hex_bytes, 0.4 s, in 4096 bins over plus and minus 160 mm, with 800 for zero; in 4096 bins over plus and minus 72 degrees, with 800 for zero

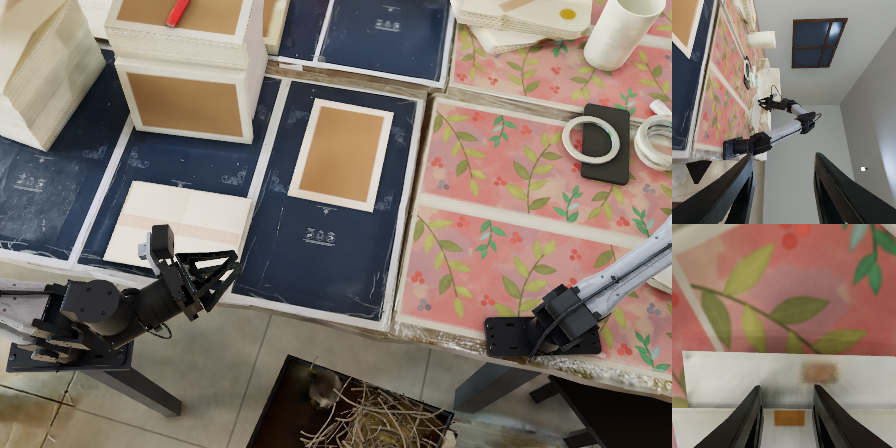R 782 984 530, 13 97 20, 82 1 -57, 37. L -144 793 311, 85 1 53, 1 -100 0, 44. Camera 1026, 1 90 43, 100 -1 0

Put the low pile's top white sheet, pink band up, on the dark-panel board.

7158007D0800800800A298008008008008008008CE
